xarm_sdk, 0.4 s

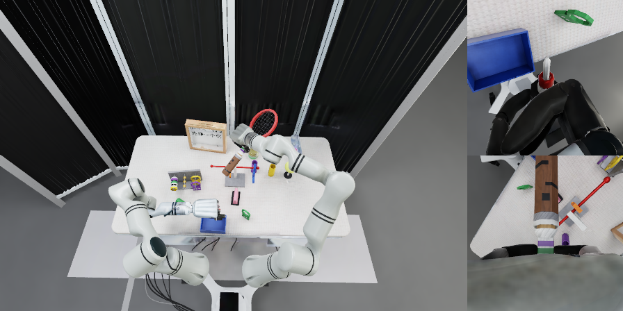R 461 -57 376, -17 -4 -98, 73 66 -16, 19, tips -15 98 106, -32 117 133, -29 87 77, -41 86 60, -60 81 54. L 241 51 153, -19 -42 -89, -14 -88 45, 33, tips 17 93 114, 42 120 139, 36 84 80, 49 85 63, 64 81 53. Camera -173 -37 1255, 56 2 -83, 3 -100 -1
right.set_servo_cartesian([460.7, -56.8, 375.8, -170.9, -4.7, 131.5])
right.set_gripper_position(156)
right.move_thumb(-14.9, 98.4, 106.3)
right.move_index(-32.1, 116.9, 132.8)
right.move_middle(-28.6, 87.0, 77.4)
right.move_ring(-40.8, 85.8, 59.8)
right.move_little(-59.9, 81.0, 54.4)
left.set_servo_cartesian([241.4, 50.9, 152.6, 152.9, 6.3, -12.0])
left.set_gripper_position(272)
left.move_thumb(17.2, 93.1, 113.6)
left.move_index(41.9, 119.7, 138.9)
left.move_middle(35.6, 84.3, 80.5)
left.move_ring(48.5, 85.4, 63.3)
left.move_little(64.1, 81.0, 53.3)

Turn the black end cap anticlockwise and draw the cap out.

right.set_servo_cartesian([462.8, -66.2, 361.7, -173.8, -10.4, 124.0])
right.set_gripper_position(0)
right.move_thumb(-15.1, 98.1, 107.0)
right.move_index(-32.0, 116.2, 132.6)
left.set_servo_cartesian([212.9, 69.3, 108.8, 149.5, 14.2, -5.3])
left.set_gripper_position(0)
left.move_thumb(17.3, 93.0, 113.7)
left.move_index(41.9, 119.5, 138.8)
left.move_little(64.1, 81.0, 53.2)
